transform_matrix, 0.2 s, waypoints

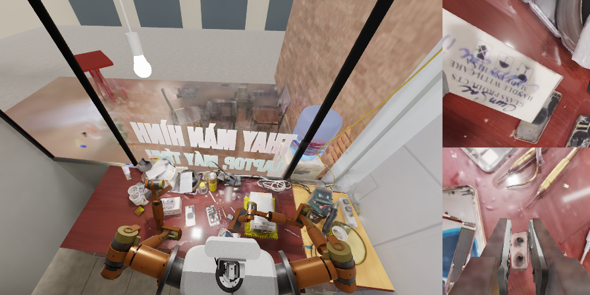R 310 -27 83, 22 36 -91, 90 -43 5, 9. L 422 451 209, 26 -2 -97, 61 -77 18, 84. Camera -105 32 1312, 67 3 -74, 5 -100 1
right matrix: 0.374 0.901 0.220 0.310 0.828 -0.432 0.358 -0.027 0.417 0.049 -0.907 0.083; gripper: 0.009
left matrix: 0.749 0.610 0.259 0.422 0.636 -0.771 -0.022 0.451 0.187 0.181 -0.966 0.209; gripper: 0.084

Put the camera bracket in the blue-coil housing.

right matrix: 0.342 0.929 0.142 0.233 0.859 -0.370 0.354 -0.070 0.382 0.001 -0.924 0.050; gripper: 0.003
left matrix: 0.749 0.610 0.259 0.422 0.636 -0.771 -0.022 0.451 0.187 0.181 -0.965 0.209
